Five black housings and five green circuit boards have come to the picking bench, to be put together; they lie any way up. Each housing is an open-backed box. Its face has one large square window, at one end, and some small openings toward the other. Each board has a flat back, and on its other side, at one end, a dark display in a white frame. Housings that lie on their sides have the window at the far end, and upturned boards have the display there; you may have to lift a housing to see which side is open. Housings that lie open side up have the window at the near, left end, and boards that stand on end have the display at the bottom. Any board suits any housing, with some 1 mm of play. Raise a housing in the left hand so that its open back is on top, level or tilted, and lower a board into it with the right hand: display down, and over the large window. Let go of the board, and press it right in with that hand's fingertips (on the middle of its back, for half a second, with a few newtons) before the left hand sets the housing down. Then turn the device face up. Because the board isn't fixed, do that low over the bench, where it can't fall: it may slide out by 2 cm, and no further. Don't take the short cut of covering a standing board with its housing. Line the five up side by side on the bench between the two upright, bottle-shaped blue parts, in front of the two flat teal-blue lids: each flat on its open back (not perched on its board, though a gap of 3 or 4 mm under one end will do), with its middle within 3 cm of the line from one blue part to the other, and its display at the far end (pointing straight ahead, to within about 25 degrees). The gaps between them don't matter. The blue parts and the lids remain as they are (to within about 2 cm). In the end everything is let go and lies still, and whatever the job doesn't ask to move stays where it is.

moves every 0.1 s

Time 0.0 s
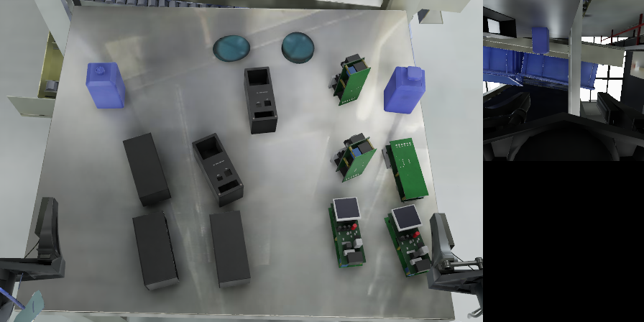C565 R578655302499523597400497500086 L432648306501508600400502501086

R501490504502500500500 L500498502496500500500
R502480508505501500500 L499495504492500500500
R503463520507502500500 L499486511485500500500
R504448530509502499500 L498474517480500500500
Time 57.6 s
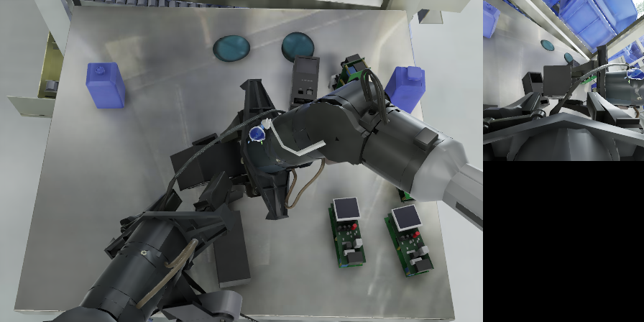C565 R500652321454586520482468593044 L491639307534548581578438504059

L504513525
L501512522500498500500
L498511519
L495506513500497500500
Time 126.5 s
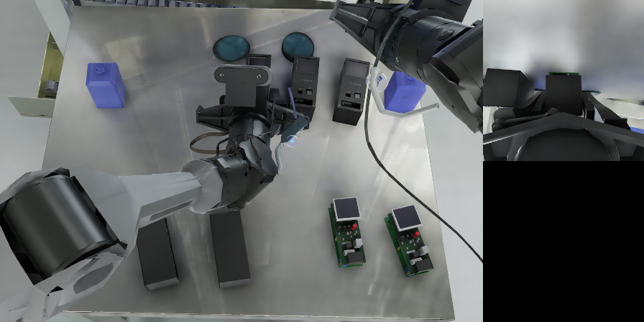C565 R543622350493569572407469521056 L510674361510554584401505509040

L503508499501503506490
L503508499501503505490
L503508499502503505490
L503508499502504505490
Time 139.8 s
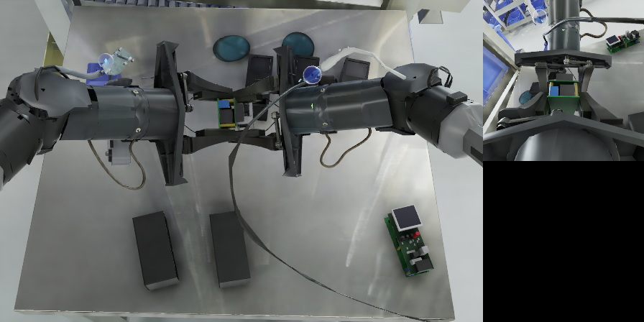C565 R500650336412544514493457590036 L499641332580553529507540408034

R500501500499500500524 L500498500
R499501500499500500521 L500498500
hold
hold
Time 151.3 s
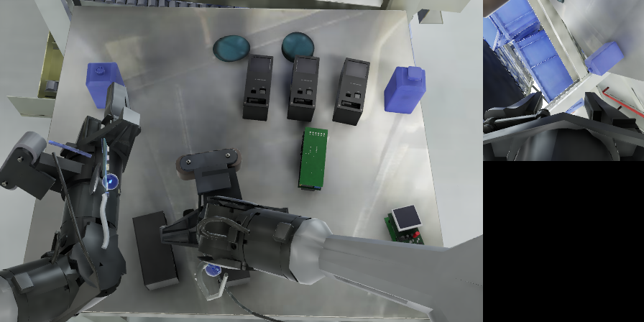C565 R497677308495594534401500485043 L460641335493523597441577477053

R502499502500501500460
R502499502
R502499502
R502493499
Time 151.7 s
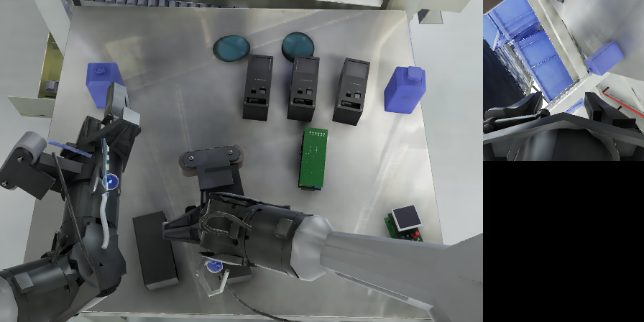C565 R498677309495594534401500486043 L460641335493523597441577477053

R502486496499500499490
R501473495498500501490
R498459494498500504490
R494454501497501515490 L507496498501503498500
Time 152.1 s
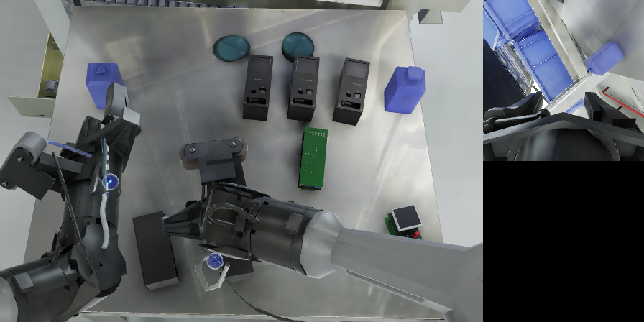C565 R498670309494594532401498487043 L460641335493523597441577477053

R493454507496503524490 L515492495502505497500
R499455520498507533490 L532484487504512494500
R505455529501510539490 L545476480505517491500
R516453536506513539490 L554474471505521490500
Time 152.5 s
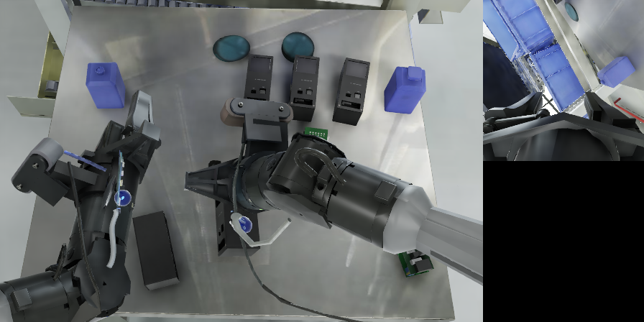C565 R502657316468589533406467498043 L470638330508520598441580488053

R523450539510516538490 L558475466504523491500
R527455533512515530490 L558485460502524494500
R528461528512513523490 L555492457501524496500
R514473518510508515490 L551503454500523501500
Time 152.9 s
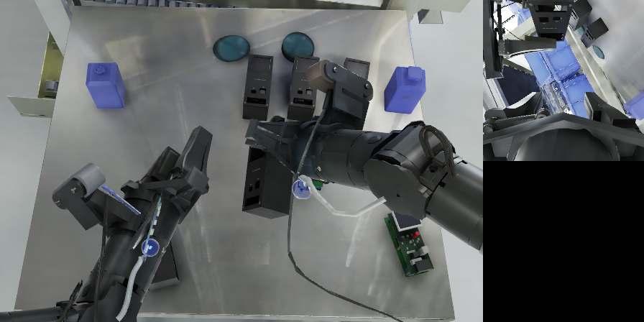C565 R514647325454575547418444509043 L489635317535518592443582506053

R501481512507504510490 L547511452499522503500
R492486507505501508490 L538517456499519506500
R491487507504500507490 L530521462499516508500
R490488507504500506490 L517515477499509505500
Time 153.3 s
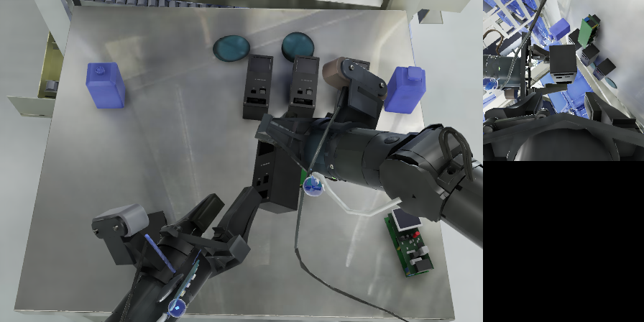C565 R516646325453573549419442510043 L501639303553521582440578518053

R490487507504500506490 L507508490499504502500
R491489506504501505490 L502504497
R493491504503500504490 L500503499
R495494503502500503490 L501502499
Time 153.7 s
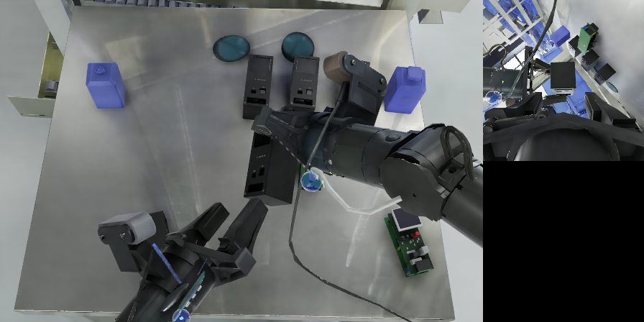C565 R514644327450570551422438509043 L502641302554522581440577520053

R497497501
R498499500
hold
hold
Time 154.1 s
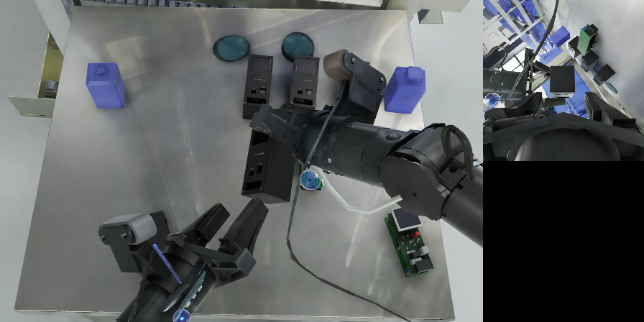C565 R514643327449569552423437508043 L502641301554522581440578519053

hold
L504500503501500500500
L508499507502501499500
L513499515502500498500
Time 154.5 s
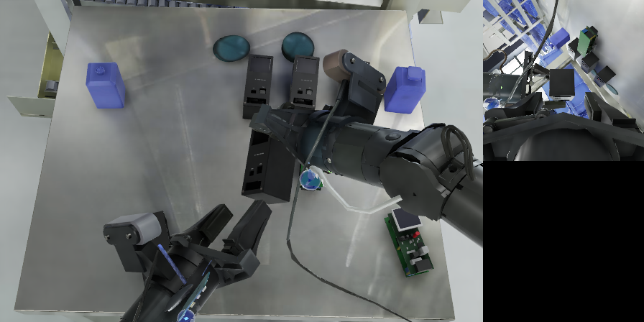C565 R514643327449569552423437508043 L504642302555522581440577520053

L516499521502500497500
L517500524501499497500
L516500525
L513500523
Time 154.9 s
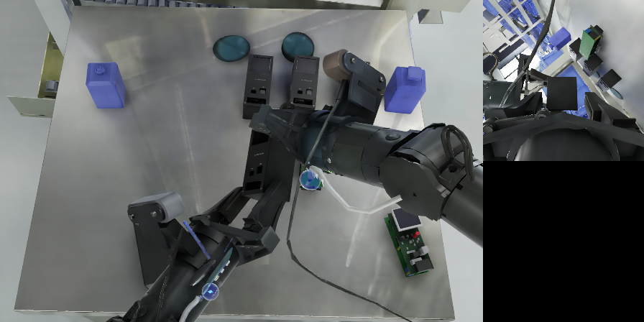C565 R514643327449569552423437508043 L509645309555522581440577520053

L509499521501498498500
L504496515501498498500
L501492509501498497500
L499490506501498497460
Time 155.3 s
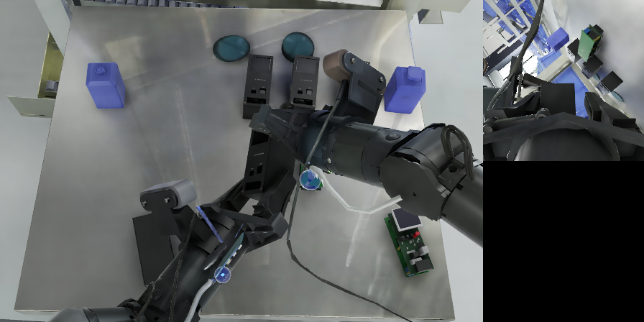C565 R514643327449569552423437508043 L512646312555522580439577521047

L498490505501497497460
L496493505500497497460
L495493505500497498460
L495493505500497498460
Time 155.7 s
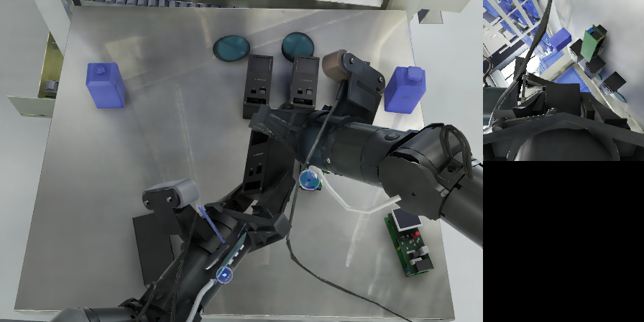C565 R513643327449569552423437508043 L512646312556522580440577521040

L496494504500498498490
L496494504500498498490
R500500499500500500515 L497495503500498498490
R500501499499500500515 L497495503500498498490
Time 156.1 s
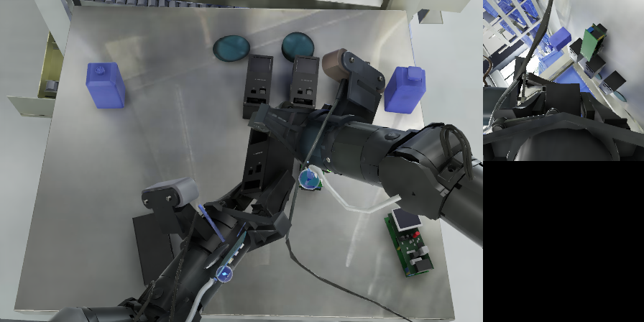C565 R513643328449568552423437508050 L512645313554522581440577520040

R501501499499500500514 L497496503500498498490
L501497500
L503497498
L503498498
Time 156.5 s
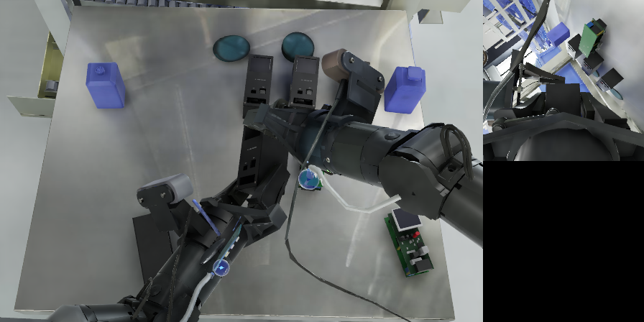C565 R513643327449568552423437508058 L511645314553522582440578518040

L502498498
R503499495499500499500 L502498499
R507497492498500498500 L502498499
R513490486 L501498499
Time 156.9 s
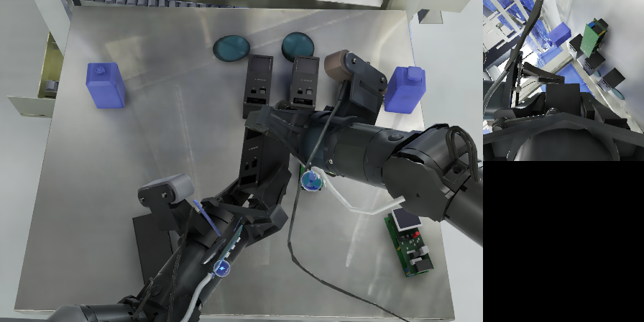C565 R514642326449569551423437508058 L511644314554521582441578519040

R518484483
R518480483 L495499499497498493490
R517480487 L491497499494497486490
R511486494 L483495496486495472490
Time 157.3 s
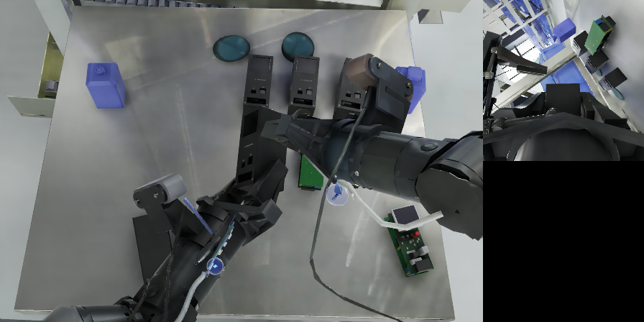C565 R518635320449570550422438508058 L509642314553518583449585514040

R507493500 L477495493481495462490
R509509504500502493500 L471495491476494454490
R512522507499503486500 L470496490474495450490
R520542511499504474500 L469497489473496448490
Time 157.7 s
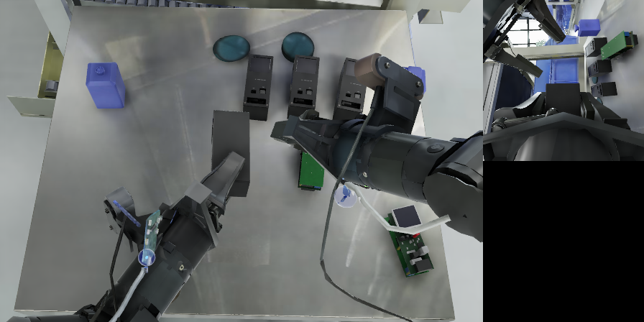C565 R522637320455574551417444508058 L500638312553511584498599488040

R526558513498506464500 L469497490473498447490
R528559519502508458500 L469499490473499447490
R529555523507509456500 L470500490473500447490
R519542522510507464500 L474502491476501454490
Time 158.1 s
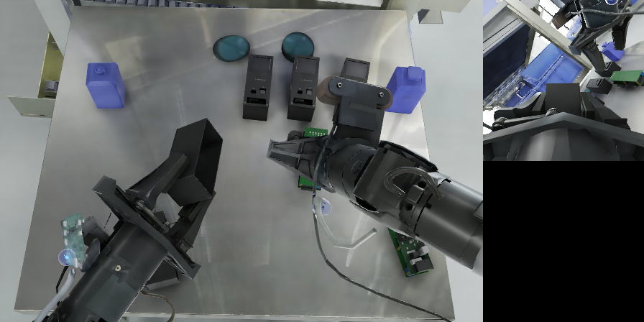C565 R528654324491584554403481512058 L488635309554502584555575463040

R510532519511506472500 L478504491479502462490
R508519512508504482500 L488506494487503478490
R510509508505504488500 L496508496493502491490
R513503506503503492500 L502509498497502499490
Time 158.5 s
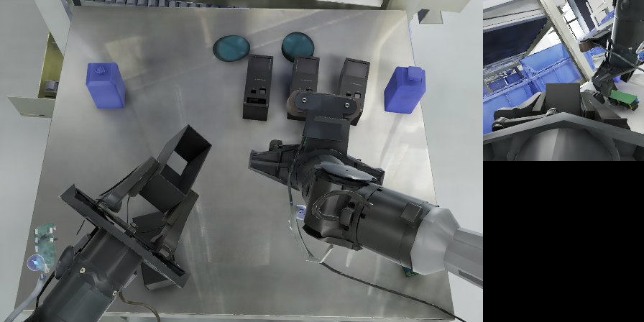C565 R526660327502581559401493513058 L484634308555498583572551454040

R515501505502503492500 L502509499
R514501505502503492500 L503510499498501503490
R515501505502503492500 L502511499498501503490
R513501504502503494500 L502510499498501503490
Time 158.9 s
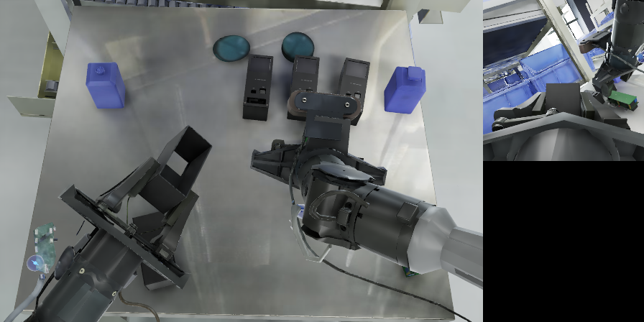C565 R528660327505580560401497513058 L484634308555498583572551453040

R509500503501502496500 L502509499498501503490
R505500501 L502506500
R504501500 L502504500
R502500500 L501503500
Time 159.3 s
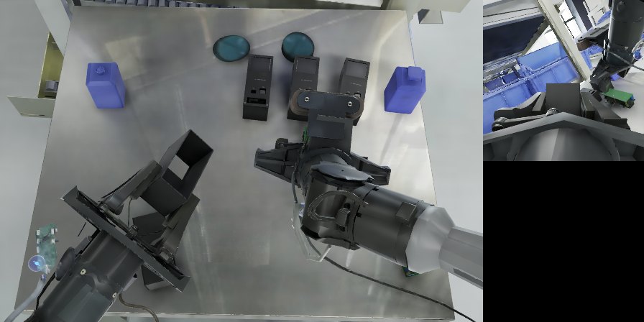C565 R529660328508580560401499515058 L484636307556500583571551452040

hold
hold
hold
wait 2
R499504503501499500500
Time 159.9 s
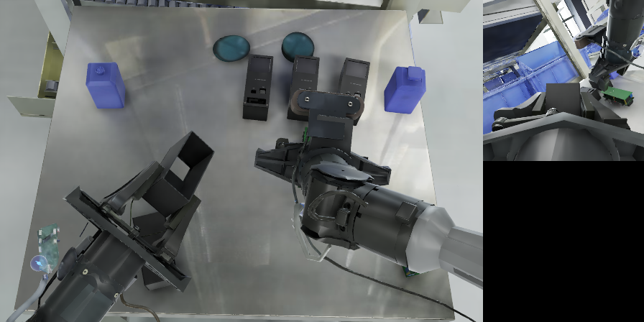C565 R530660328508580560401499515058 L484636307557500582570552452040

R498508506
R498517511
R499525513501499502500
R500528513
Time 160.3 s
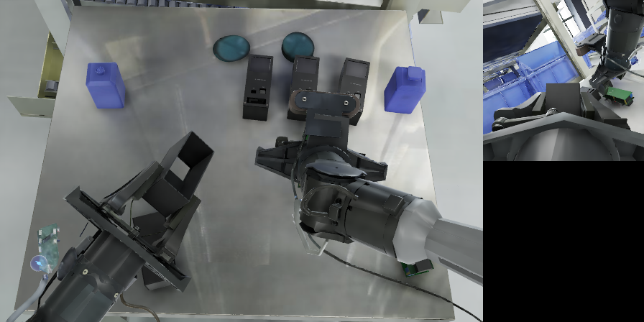C565 R530665331509579561401501514058 L484637307557500582570552452040

R500527513500499502500
R500522510499500501500
R501518507
R501511503
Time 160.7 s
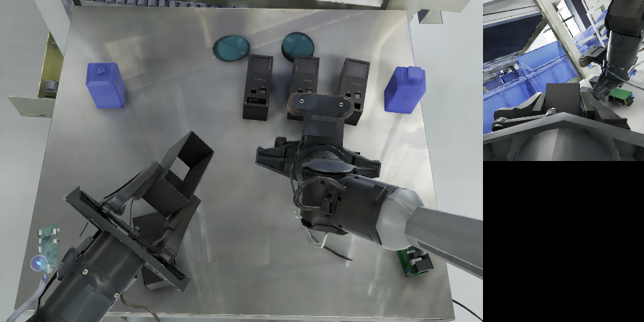C565 R531672335509579560401501513058 L484637307557500582570552452040

R501505501
R500502499500501502460
R500501498500501501460
R500501498499501501460
